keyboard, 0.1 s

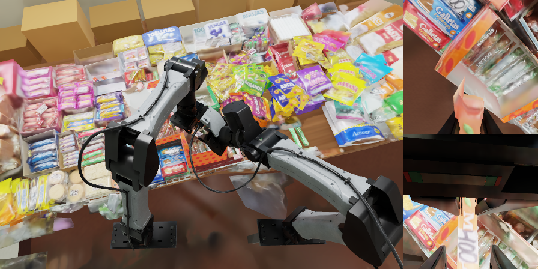R -4 651 327, -66 64 40, 51 -1 86, 35. L -51 670 356, 3 99 -14, 50 11 86, 17. Camera 922, -2 89 45, 100 2 0

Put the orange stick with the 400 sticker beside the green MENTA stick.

R> f1 L> x17
